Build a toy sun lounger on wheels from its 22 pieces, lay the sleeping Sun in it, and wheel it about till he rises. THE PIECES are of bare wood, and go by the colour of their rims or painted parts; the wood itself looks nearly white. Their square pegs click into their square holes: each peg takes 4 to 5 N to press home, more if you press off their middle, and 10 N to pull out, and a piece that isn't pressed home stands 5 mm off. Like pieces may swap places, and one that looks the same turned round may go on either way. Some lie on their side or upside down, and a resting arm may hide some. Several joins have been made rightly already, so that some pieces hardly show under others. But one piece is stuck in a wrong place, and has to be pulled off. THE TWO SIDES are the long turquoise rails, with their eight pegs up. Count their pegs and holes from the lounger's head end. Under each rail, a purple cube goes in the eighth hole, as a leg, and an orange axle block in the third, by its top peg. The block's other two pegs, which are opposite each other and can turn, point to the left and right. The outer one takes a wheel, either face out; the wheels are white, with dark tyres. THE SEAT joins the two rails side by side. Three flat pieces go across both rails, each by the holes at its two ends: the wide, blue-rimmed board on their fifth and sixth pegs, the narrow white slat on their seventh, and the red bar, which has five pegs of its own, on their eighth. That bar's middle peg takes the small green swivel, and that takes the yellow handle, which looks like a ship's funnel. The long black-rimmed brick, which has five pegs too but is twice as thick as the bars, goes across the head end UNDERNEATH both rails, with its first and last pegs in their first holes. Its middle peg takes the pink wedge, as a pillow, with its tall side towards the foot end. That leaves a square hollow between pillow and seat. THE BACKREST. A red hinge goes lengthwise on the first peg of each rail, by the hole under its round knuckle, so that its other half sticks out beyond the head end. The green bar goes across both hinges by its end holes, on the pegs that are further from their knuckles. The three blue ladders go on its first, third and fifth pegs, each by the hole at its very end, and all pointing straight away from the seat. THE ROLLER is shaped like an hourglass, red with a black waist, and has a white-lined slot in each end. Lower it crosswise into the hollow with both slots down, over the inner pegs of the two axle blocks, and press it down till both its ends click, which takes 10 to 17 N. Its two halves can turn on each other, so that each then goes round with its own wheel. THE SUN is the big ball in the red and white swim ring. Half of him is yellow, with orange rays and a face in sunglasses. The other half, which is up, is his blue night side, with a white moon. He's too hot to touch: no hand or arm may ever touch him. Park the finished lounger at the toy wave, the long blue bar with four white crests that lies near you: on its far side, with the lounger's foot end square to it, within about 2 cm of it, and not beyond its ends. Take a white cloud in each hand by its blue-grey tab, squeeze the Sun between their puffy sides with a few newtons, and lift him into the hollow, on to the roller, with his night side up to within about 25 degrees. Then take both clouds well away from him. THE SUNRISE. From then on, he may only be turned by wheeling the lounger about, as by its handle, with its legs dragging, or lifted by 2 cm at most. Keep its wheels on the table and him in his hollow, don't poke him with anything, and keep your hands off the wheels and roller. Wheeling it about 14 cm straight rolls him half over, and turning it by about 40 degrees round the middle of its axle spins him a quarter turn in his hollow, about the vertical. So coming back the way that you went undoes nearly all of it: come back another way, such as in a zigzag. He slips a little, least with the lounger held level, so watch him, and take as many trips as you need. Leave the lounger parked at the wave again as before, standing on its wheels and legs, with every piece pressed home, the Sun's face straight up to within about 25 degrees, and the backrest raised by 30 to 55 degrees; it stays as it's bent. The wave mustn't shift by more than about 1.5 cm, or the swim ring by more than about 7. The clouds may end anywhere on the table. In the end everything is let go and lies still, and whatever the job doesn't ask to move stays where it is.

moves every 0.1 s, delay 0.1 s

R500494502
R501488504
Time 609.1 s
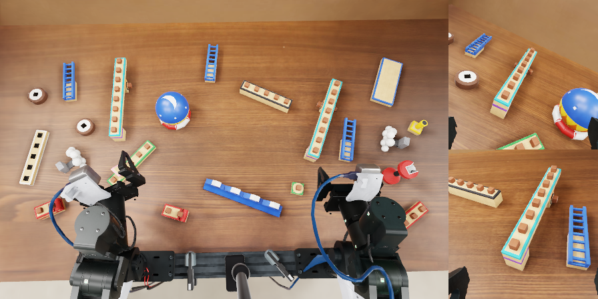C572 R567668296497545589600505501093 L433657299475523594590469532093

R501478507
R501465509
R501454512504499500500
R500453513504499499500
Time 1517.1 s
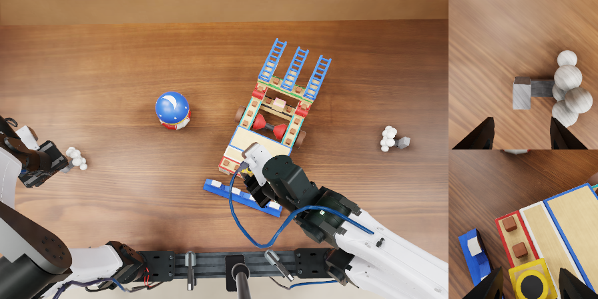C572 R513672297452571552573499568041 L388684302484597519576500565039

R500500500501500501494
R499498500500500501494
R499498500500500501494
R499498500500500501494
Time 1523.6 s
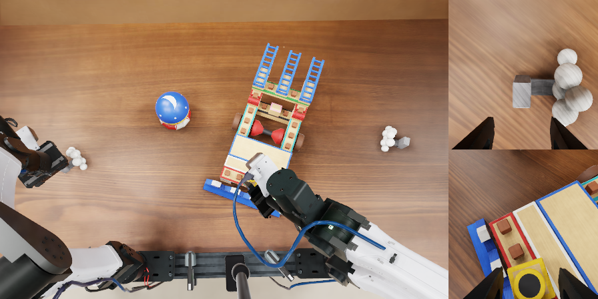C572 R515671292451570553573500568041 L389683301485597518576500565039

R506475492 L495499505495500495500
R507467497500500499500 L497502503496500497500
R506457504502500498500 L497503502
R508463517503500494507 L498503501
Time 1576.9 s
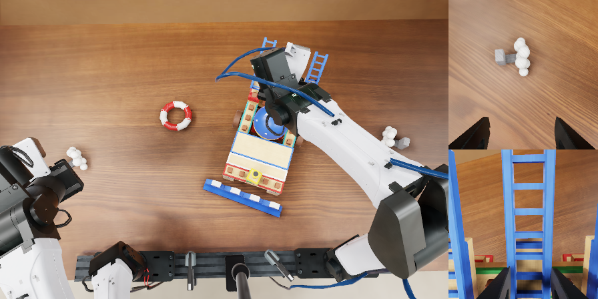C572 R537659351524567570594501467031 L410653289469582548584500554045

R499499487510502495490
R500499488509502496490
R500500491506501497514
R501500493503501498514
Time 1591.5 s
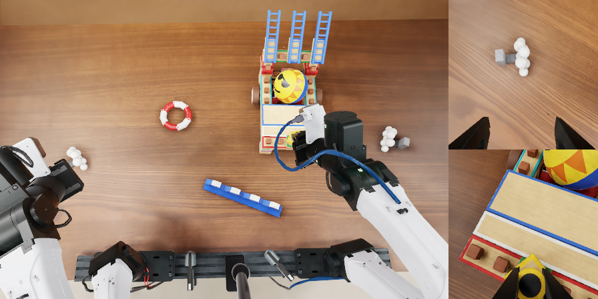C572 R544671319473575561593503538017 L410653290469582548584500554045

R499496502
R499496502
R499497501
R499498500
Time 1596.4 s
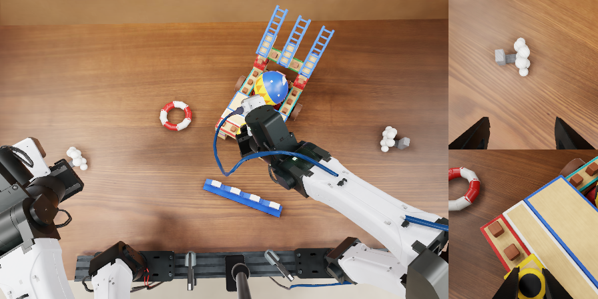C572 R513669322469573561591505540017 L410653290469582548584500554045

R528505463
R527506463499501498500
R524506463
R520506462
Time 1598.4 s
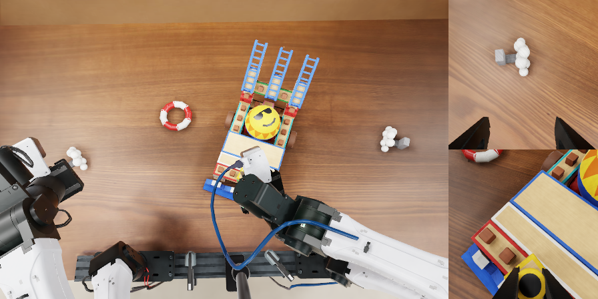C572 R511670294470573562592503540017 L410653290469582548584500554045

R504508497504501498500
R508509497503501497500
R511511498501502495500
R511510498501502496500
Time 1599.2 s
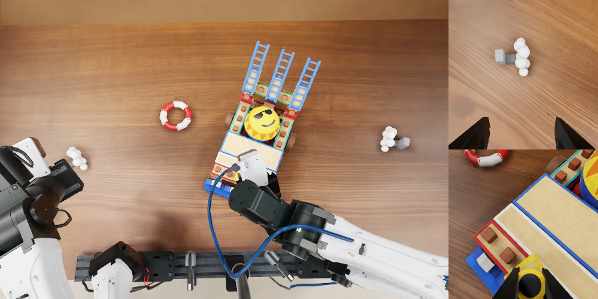C572 R510671294470571564592502540017 L410653290469582548584500554045

R507504499
R504501500
R503500499
R502500499
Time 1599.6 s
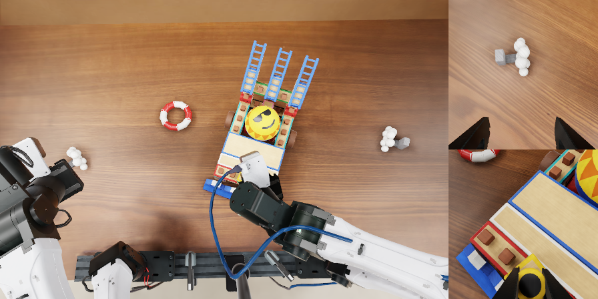C572 R511672294473571565592500539017 L410653290469582548584500554045

hold
hold
hold
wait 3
R500500500500499500525
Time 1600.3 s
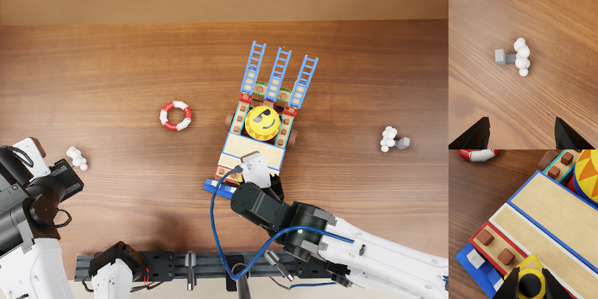C572 R512672293473571565592500539017 L410653290469582548584500554045

R500500500500499500524
R500501500499500500513
R499503500
R499503499
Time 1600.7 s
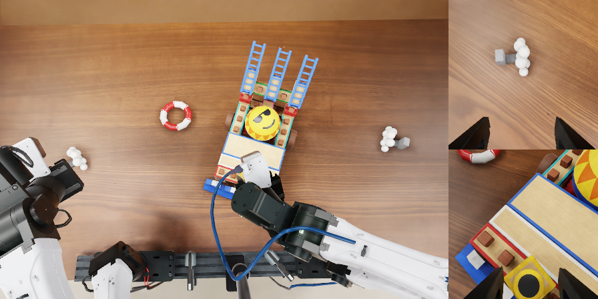C572 R512672294473570566592499539041 L410653290469582548584500554045

R499502499
R499502499
R499502500
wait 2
R498499499
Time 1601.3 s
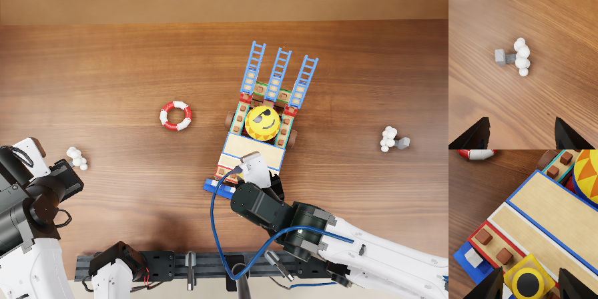C572 R512672293473571565592499539042 L410653290469582548584500554045

R498499499
R498499500
hold
hold
R499498500
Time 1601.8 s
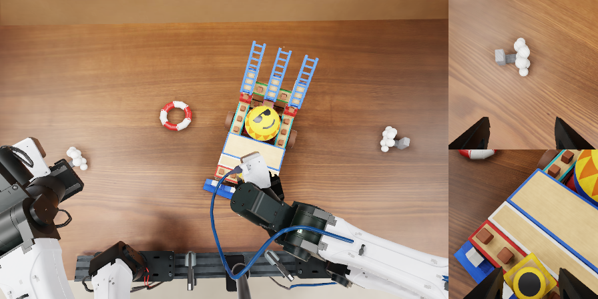C572 R512673293473571565592499539042 L410653290469582548584500554045

R499498500
R499498501
R499498501
R499492499501499502500
R500485497502498503500
R501473494502498503500
R501462492502498503500
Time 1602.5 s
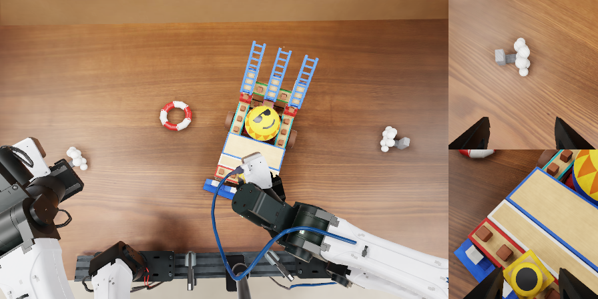C572 R513672292473572564592499539042 L410653290469582548584500554045

R502456496500499502500
R506455502499501501500
R514467513495498500500
R521479522492496499500
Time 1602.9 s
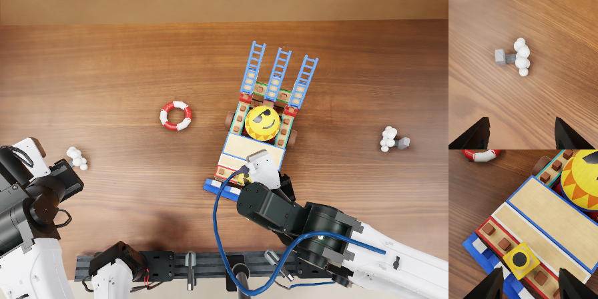C572 R516661291475575562592498540042 L410653290469582548584500554045

R527491524491490500500
R525497521492484502500
R520499515494482503500
R518499512498479505500
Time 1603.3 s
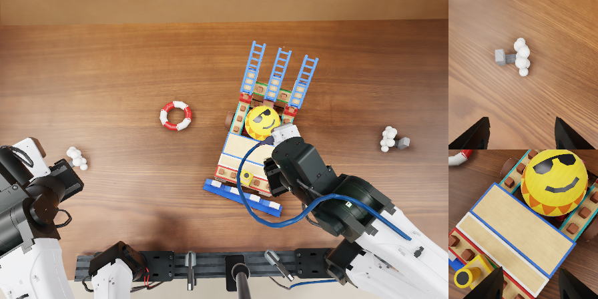C572 R528659301476581554593503537042 L410653290469582548584500554045

R521499512501479508500
R523500512504479509500
R525505507508478509500
R525508504511478510500
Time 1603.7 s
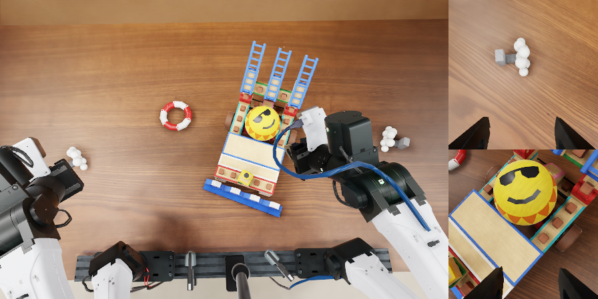C572 R540658308466578552589510544042 L410653290469582548584500554045

R518506500512480509500
R515503498515481508500
R514502497517483507500
R514502497516486505500
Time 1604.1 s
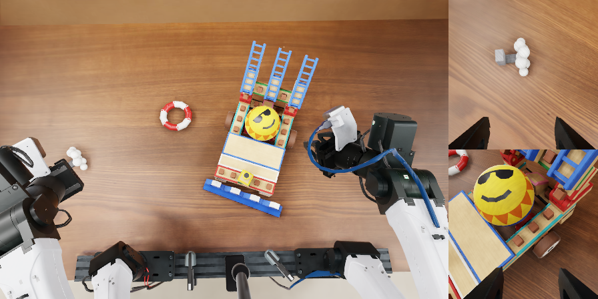C572 R551660311455569557584512553042 L410653290469582548584500554045

R509501495516487504500
R506501495515489503500
R505502494512491503500
R503502494510492502500
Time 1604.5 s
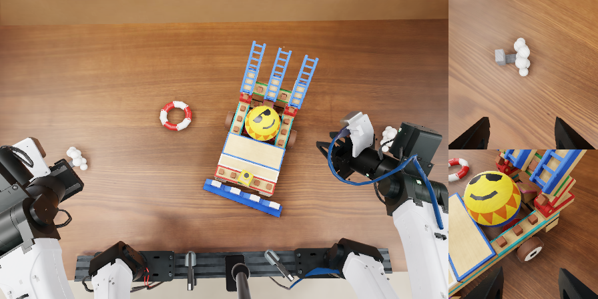C572 R558660312449559563581507559042 L410653290469582548584500554045

R501501495509493502500
R501503495508494502500
R502504495507495502500
R502504495507495502500
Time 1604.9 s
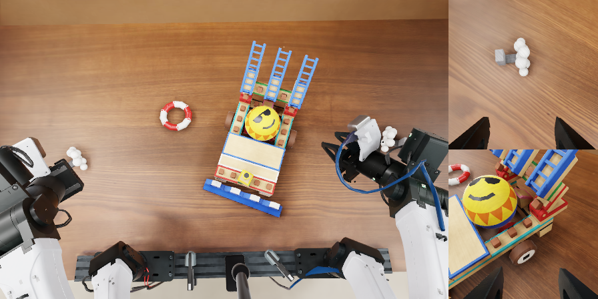C572 R560659312447553566579503561042 L410653290469582548584500554045

R502504495506495501500
R499504495505496501500
R497504495504496501500
R496505495502496501500
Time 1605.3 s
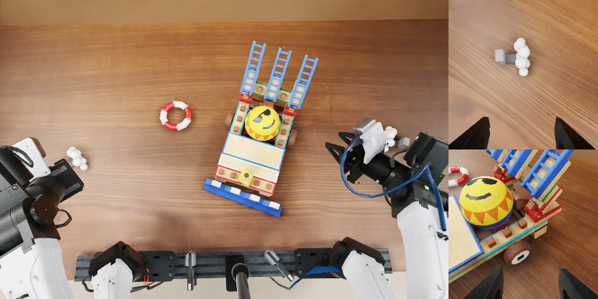C572 R562660312446549568578500562042 L410653290469582548584500554045

R496504495502497501500
R496504496501497501500
R496504495501498502500
R497503497
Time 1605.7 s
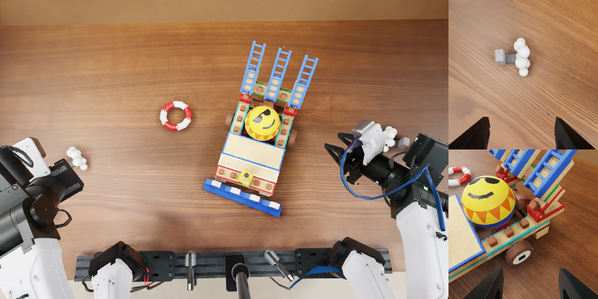C572 R562660311445549568578500563042 L410653290469582548584500554045

R498501498
hold
hold
hold
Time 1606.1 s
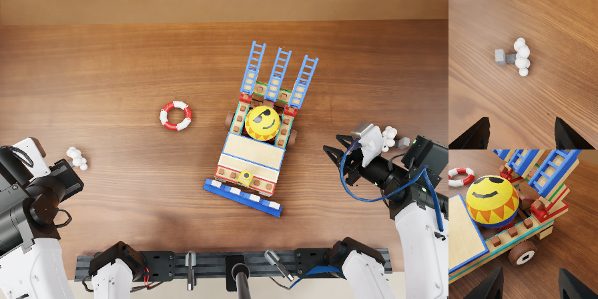C572 R561661310444547567577500564042 L410653290469582548584500554045

hold
hold
hold
hold
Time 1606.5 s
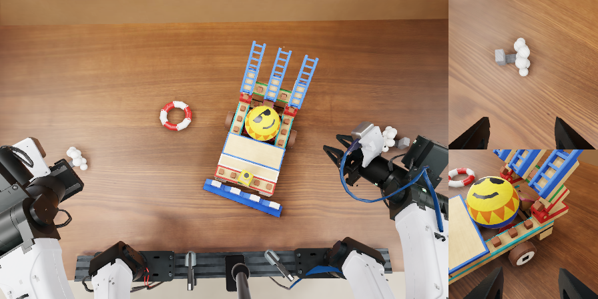C572 R561660310443547568577500564042 L410653290469582548584500554045

hold
hold
hold
hold
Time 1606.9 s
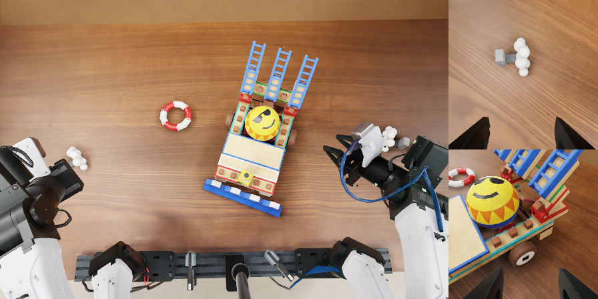C572 R561660310443547568577500564042 L410653290469582548584500554045

hold
hold
hold
hold
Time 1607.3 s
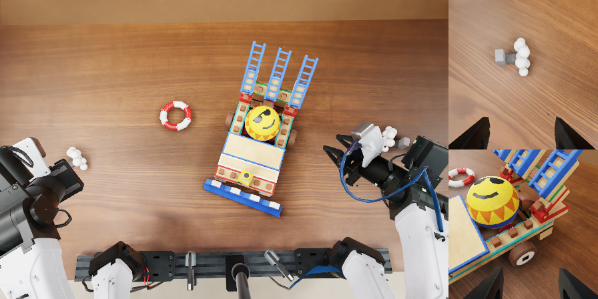C572 R561660310443547568577500564042 L410653290469582548584500554045

done
